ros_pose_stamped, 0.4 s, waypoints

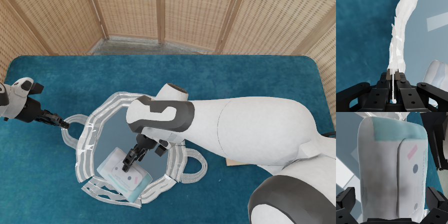R 318 114 56, -63 41 -66, -54 37 75, 85. L 426 366 110, -8 -54 -84, -12 -83 55, 2. Camera 232 -7 856, 35 1 -94, 8 -100 2
right_pose: {position: {x: 0.3184, y: 0.1141, z: 0.0563}, orientation: {x: 0.427, y: -0.804, z: -0.363, w: 0.199}}
right_gripper: {position: 0.0846}
left_pose: {position: {x: 0.4263, y: 0.3662, z: 0.1097}, orientation: {x: 0.956, y: -0.070, z: -0.021, w: 0.285}}
left_gripper: {position: 0.0019}

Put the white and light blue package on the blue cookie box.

right_pose: {position: {x: 0.3042, y: 0.1294, z: 0.0437}, orientation: {x: 0.426, y: -0.809, z: -0.359, w: 0.190}}
right_gripper: {position: 0.0850}
left_gripper: {position: 0.0002}
